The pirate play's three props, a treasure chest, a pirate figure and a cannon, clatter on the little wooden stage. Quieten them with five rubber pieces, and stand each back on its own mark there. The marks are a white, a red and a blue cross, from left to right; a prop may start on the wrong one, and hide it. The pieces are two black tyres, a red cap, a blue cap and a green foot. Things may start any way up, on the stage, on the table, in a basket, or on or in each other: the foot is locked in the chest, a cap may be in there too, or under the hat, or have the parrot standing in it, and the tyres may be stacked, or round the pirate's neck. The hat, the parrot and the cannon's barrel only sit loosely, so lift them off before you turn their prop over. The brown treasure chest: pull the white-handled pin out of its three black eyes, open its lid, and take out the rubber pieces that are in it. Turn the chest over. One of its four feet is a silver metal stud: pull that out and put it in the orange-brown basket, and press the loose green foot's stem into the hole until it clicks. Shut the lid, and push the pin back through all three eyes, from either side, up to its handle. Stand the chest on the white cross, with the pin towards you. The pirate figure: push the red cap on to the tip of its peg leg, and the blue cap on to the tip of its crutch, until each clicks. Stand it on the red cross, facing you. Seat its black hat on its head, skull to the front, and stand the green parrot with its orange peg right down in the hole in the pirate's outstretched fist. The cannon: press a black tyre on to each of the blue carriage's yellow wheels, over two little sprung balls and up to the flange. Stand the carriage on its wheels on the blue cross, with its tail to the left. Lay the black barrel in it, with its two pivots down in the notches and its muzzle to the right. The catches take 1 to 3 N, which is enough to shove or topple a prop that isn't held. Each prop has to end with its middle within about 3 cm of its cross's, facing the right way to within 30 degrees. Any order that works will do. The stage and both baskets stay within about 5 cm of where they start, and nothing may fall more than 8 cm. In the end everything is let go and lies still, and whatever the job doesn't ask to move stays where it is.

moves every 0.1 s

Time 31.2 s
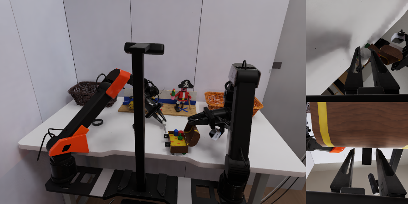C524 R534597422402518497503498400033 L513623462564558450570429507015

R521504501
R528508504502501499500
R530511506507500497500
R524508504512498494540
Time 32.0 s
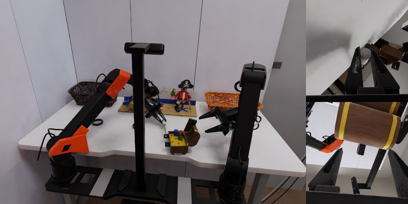C524 R548601422405532495514524404074 L513623462564558450570429507015

R503502503520493491500
R502502505519493492500
R501501505519492492500
R500501505519492492500
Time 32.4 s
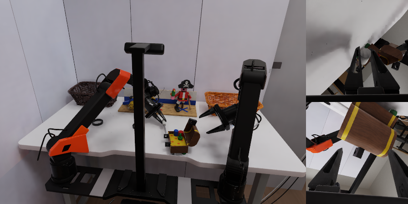C524 R549603424410544495526544414074 L513623462564558450570429507015

R500500506520492492500
R499499507519491493500
R499499507519491493500
R498498508519491493500
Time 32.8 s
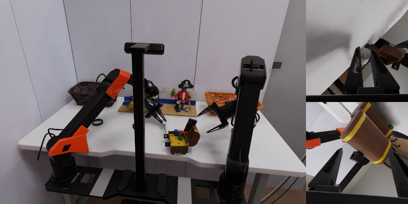C524 R549603427415553497539559430074 L513623462564558450570429507015

R498497508519491494500
R497496508519490494500
R497496507518490494500
R495495507519489495500
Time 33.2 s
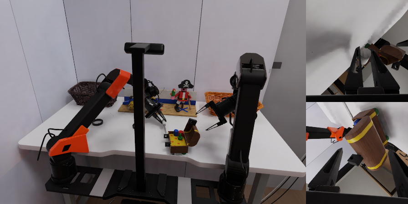C524 R548602430420560500552570451074 L513623462564558450570429507015

R495494507519489495500
R494493507518488495500
R494492507518488495500
R493492507517488496500
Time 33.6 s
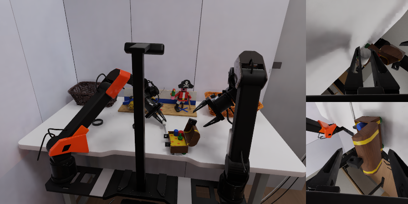C524 R546601433424565501563574477074 L513623462564558450570429507015

R493492506517488496500
R492492505517487496500
R491491504517487496500
R490491503516487497500
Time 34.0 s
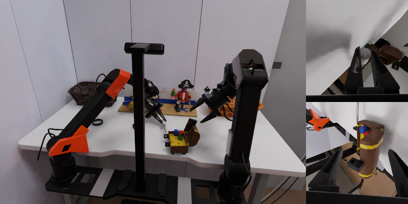C524 R543598435427568503568573504074 L513623462564558450570429507015

R490491503516486497500
R489491502516485497500
R489491501515485497500
R489491498514485497500
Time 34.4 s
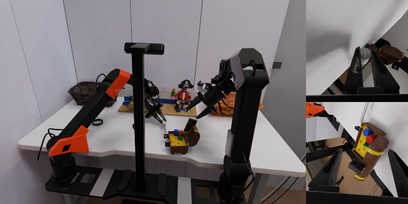C524 R539596435429571502568566532074 L513623462564558450570429507015

R488491497514485497500
R488491495514484497500
R488491494513483498500
R488492492512483498500
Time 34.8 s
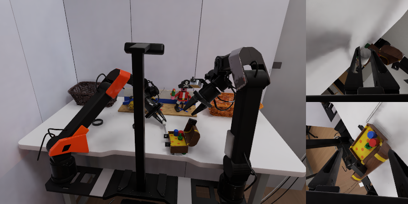C524 R534593434432573499560556557074 L513623462564558450570429507015

R489493491510483497500
R493495493506490498500
R494496493505492499500
R495497492505490499500
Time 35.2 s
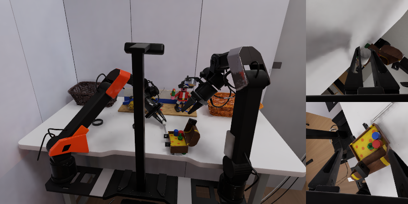C524 R531592431435575495551549570074 L513623462564558450570429507015

R495496491505489499500
R496496493504492499500
R497498494503493499500
R497498493502493498500
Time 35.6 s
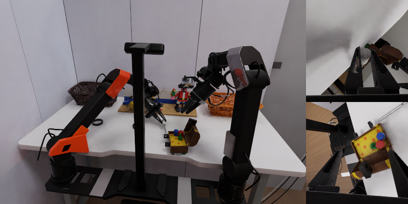C524 R530591429436577491544545578074 L513623462564558450570429507015

R497498492502493498500
R497498494502494499500
R499499497501497500500
hold
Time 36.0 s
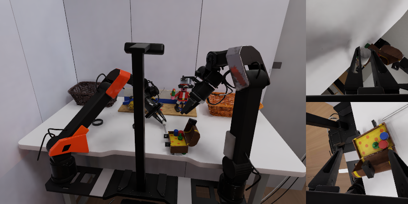C524 R529591427438578489539543581074 L513623462564558450570429507015

hold
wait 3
R499502497501497497500
R497505495502494495500
R495507493504489493500
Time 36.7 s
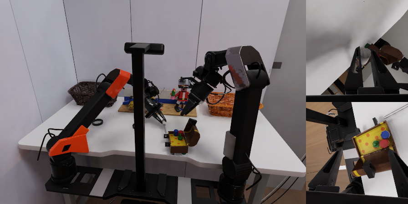C524 R529592425442581487537539584074 L513623462564558450570429507015

R495507493506486491500
R495507492506485490500
R495507493506485490500
R496507493507485490500
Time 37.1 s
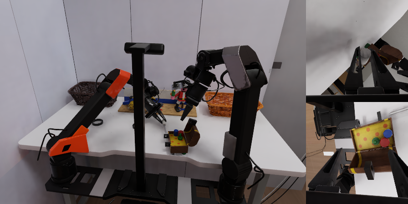C524 R527595423457589485523527593074 L513623462564558450570429507015

R496507493507485491500
R496507492506484491500
R496507492505484491500
R497507493504487492500
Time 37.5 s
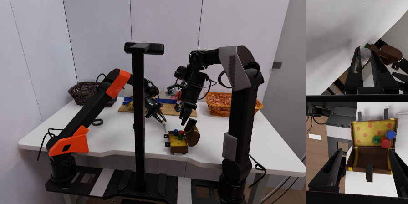C524 R526597420472595486506516598074 L513623462564558450570429507015

R498507493503490493500
R498502493504491497500
R498497492504491500500
R498495490507489503460
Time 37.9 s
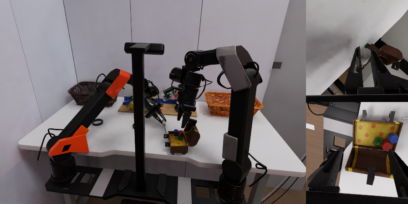C524 R525598418478597487493511599068 L513623462564558450570429507015

R497496487510487504460
R498506487510485501469
R498517488509484497489
R501522494507487491500
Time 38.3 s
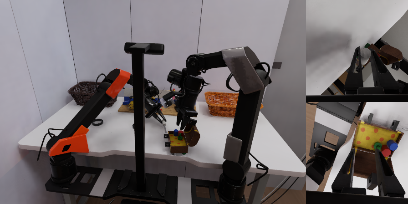C524 R524601414481598496474498596031 L513623462564558450570429507015

R503522499506490486500
R503518503505491484500
R503516504504491483500
R503511505505491483500
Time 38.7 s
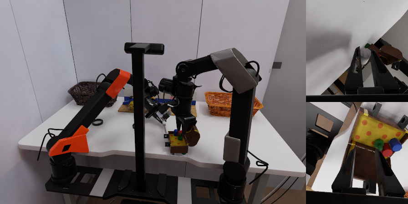C524 R526607415502600504462497592031 L513623462564558450570429507015

R502507506506490484500
R500503507507490484500
R500501507508490485500
R497499508508489486500
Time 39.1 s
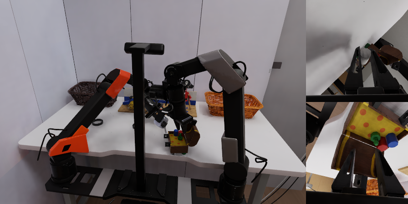C524 R527607418522596516449497586031 L513623462564558450570429507015

R497497507508489486500
R495495508508489487500
R495495508508489487500
R495499507507491490500
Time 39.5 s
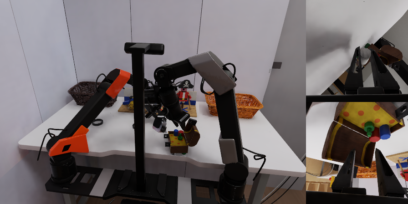C524 R526604421534589531437498577031 L513623462564558450570429507015

R496504505505492492500
R498504503503496496500
R499503501
hold
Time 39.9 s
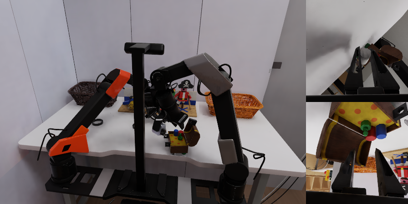C524 R525605423537586536433498574031 L513623462564558450570429507015

hold
hold
R502510502
R503517504
R505516503
